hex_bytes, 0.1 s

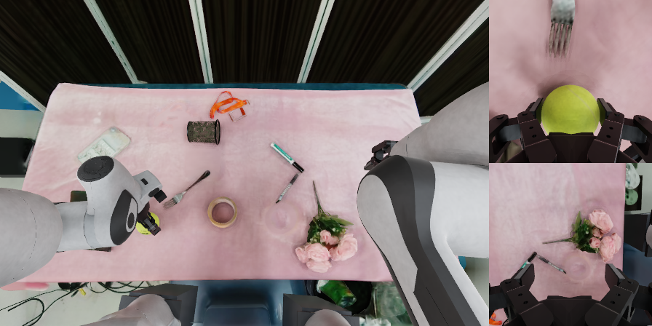R 266 531 146, 0 100 2, -9 2 -100, 85. L -287 813 120, 2 98 -18, 71 -13 -69, 62. Camera 849, 0 93 36, 100 0 0

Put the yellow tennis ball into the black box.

8008008008008008000007D28177707CC7E37EDBD3
